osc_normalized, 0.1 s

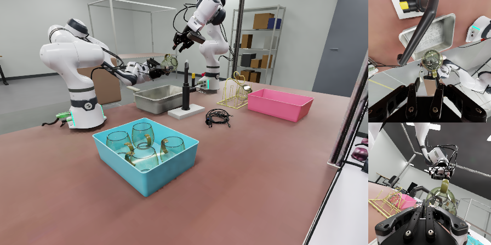R 10 45 251, 91 28 32, 10 -87 48, 7. L 59 57 371, -66 -16 -74, -11 -95 30, 46. Camera 990 -823 429, -64 65 -40, 71 70 1

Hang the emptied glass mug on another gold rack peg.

[-0.002, 0.000, 0.001, 0.000, 0.000, 0.000, 1.00, 0.000, 0.000, 0.000, 0.000, 0.000, 0.000, -0.05]
